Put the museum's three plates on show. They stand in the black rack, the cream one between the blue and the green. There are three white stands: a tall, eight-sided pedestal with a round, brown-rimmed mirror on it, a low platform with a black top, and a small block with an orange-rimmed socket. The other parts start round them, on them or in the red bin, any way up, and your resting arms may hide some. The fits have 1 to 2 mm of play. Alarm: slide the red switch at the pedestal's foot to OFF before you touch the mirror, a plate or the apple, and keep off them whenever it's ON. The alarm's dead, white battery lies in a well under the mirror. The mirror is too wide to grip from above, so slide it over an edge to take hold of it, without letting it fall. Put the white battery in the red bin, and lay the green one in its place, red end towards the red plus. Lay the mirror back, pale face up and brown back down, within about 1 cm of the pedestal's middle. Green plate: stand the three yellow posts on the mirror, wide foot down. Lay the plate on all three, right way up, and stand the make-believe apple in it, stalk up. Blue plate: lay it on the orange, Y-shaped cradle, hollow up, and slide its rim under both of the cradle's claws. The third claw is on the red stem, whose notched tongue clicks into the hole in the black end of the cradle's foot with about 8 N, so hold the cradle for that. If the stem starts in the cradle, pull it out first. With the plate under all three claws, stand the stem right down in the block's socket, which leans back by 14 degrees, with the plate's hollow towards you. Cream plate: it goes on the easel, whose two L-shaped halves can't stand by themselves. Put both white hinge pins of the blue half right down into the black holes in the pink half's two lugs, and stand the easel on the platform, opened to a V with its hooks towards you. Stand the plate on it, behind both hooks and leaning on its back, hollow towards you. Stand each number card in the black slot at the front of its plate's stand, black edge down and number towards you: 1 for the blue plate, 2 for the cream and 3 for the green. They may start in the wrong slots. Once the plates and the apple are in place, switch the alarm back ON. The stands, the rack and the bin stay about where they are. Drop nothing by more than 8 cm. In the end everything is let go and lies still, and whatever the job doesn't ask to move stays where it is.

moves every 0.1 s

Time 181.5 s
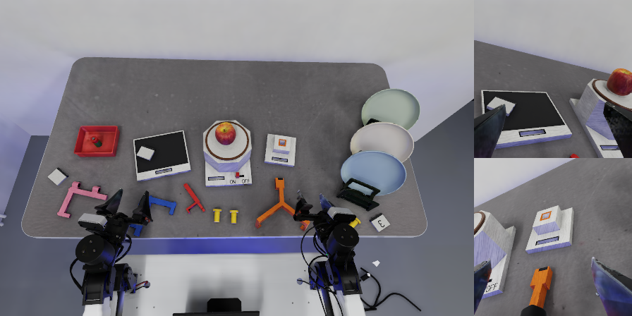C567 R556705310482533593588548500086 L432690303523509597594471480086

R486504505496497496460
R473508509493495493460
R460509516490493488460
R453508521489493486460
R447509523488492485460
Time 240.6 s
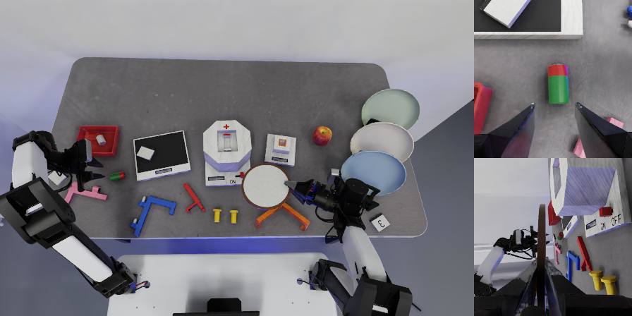C567 R537692313411517543513598489006 L392717329548587512522501402034

L503500496
L502500498
L502500499
hold
hold
L506511501
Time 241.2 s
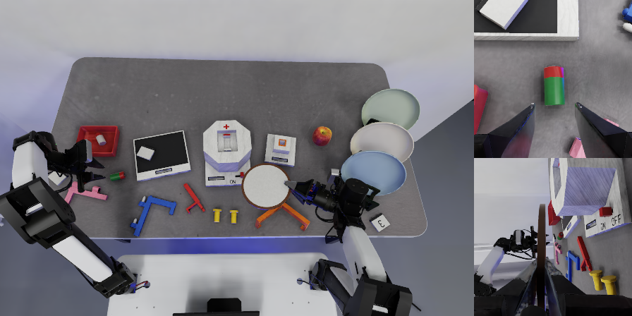C567 R537692313411517543513598489006 L392718328549586510522499402034

L511521502500499501500
L512526505
L512525507
L510523507
L508522506
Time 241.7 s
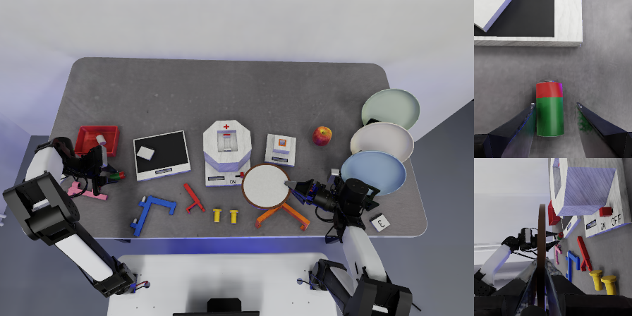C567 R537692313411517543513598489006 L399729329549587510522499402034

L504513505
L500505504
L499501503
L499500502
L499500502
hold
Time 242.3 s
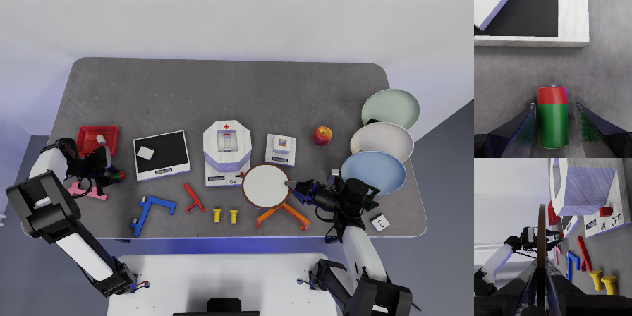C567 R537692313411517543513598489006 L400731330548587511523499403034

hold
hold
L499500500500499500465
L500500500500499500465
L500500500500500500477
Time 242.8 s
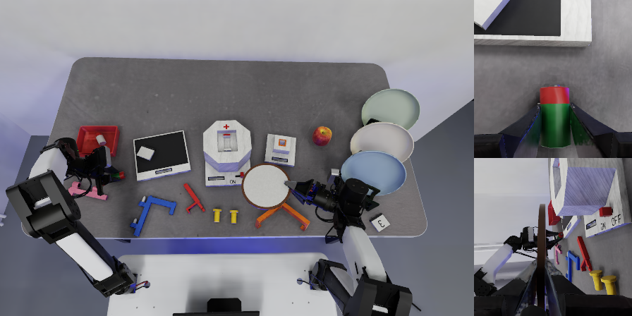C567 R537692313411517543513598489006 L400732331548587511523500403023

L499500500500500500477
L500490500500500500477
L500479499
L500472499
L500471499
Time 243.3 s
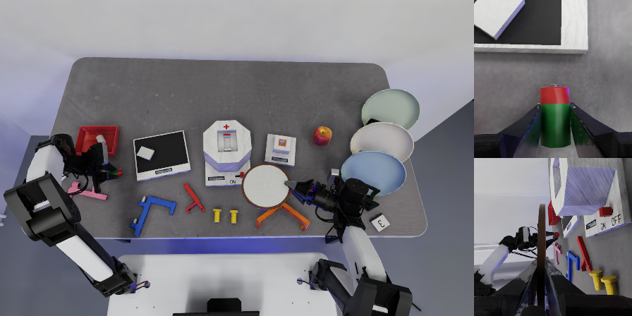C567 R537692313411517543513598489006 L400725331548587511523500403024

L501483498
L501492497
L500497498
L500498499
L500498499
L500498500
L500498500
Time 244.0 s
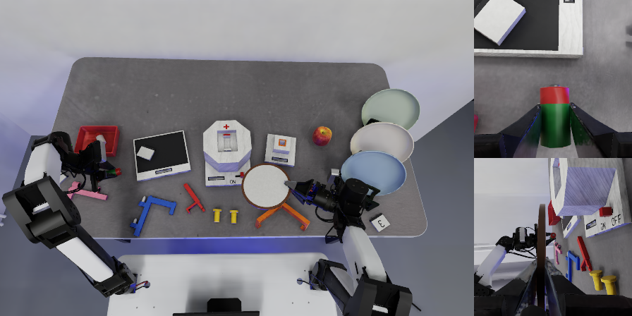C567 R537692313411517543513598489006 L400722330548587511523499403024

hold
hold
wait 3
L514494504500494500490
L529488508501489500490
L547482515501481500490
